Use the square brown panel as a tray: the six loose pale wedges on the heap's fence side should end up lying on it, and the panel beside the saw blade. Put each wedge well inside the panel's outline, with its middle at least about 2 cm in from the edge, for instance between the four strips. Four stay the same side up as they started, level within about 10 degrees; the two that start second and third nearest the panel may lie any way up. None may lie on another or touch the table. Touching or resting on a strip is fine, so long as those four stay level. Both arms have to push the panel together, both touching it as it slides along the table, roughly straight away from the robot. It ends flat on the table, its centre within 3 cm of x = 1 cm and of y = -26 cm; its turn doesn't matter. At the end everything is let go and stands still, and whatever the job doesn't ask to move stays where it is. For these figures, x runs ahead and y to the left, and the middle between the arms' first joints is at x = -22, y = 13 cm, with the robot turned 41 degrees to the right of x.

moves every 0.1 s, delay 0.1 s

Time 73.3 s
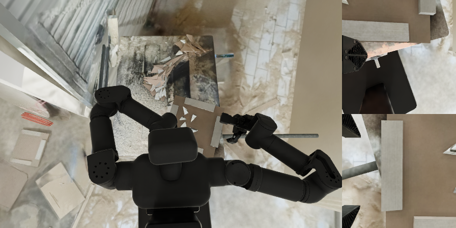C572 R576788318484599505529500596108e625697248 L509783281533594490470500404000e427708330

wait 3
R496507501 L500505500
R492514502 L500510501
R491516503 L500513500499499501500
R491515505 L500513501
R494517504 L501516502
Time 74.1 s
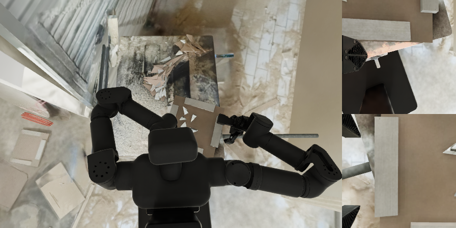C572 R573794319484599505529500596108e626698253 L509786282533594490471500404000e427711330

R497519503 L500520502
R496513503 L500515504
R493506503 L501508505
R493500505 L502503508
R495499505 L502501508
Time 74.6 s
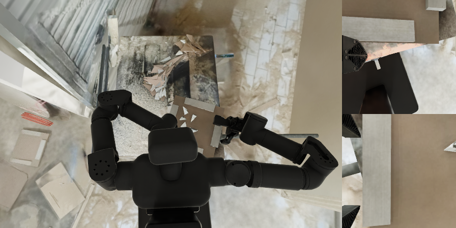C572 R570801319483599504529501596108e626698261 L510793283533594490471500404000e427716328

R498499510 L502500510
R500499514 L503500513
R503498522501499500500 L504500519
R503498526 L506500524501498499500
R504497529 L506500528501497499500e496488503
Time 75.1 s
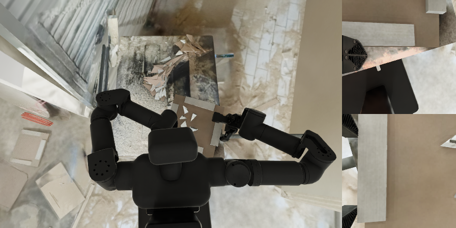C572 R570801324483599504528501596108e626697267 L511793288533594488470498405000e426715328

R504497528501499500500 L505500526e497486503
R504497528 L504500527
R504498528 L504500526502498500500
R503498528501499500500 L505500526
R503497528 L505500527501498500500
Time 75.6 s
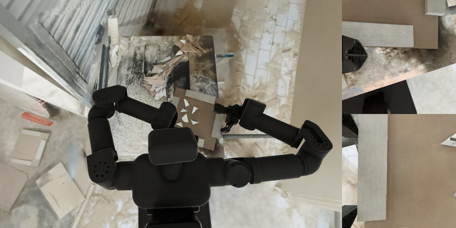C572 R572801336483599504527501596108e624695276 L514793299533594489472499404000e424710329

R503497527501499500500 L505500527
R503497527 L505500527
R503497527501499500500 L504500526501498500500
R503497527 L504500526
R502498518 L502500517
